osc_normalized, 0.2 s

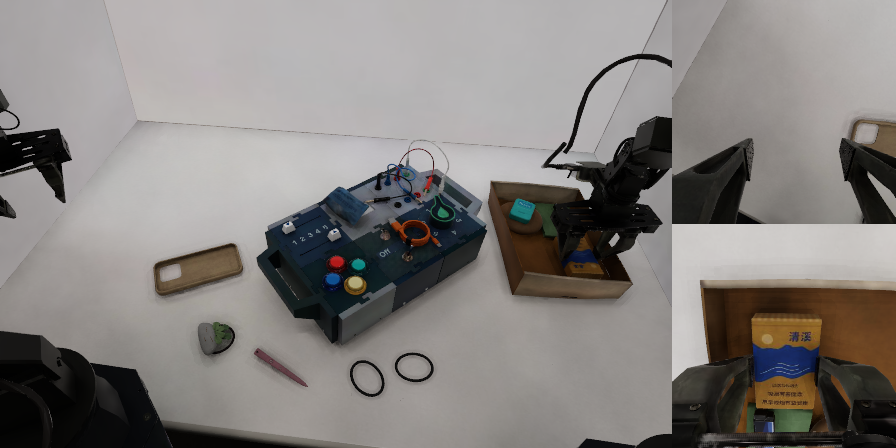R 411 -364 33, -3 0 -100, -11 99 0, 49. L 271 479 181, 14 9 -99, 57 -82 1, 59. Camera -95 -9 586, 68 10 -72, 14 -99 0

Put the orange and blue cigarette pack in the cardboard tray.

[-0.004, 0.001, -0.047, 0.000, 0.000, 0.000, -0.30, 0.000, 0.000, 0.000, 0.000, 0.000, 0.000, -0.67]
